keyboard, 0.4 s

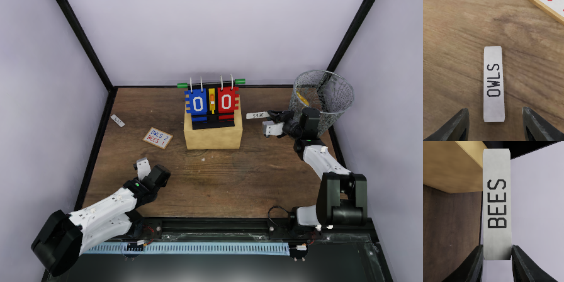R 229 753 576, -54 32 78, -3 -93 36, 24. L -280 911 377, -29 72 63, 92 2 40, 43. Camera 959, -1 86 52, 100 1 0

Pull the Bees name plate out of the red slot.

R> d12 f30 s27 k13 q3 l5 x3
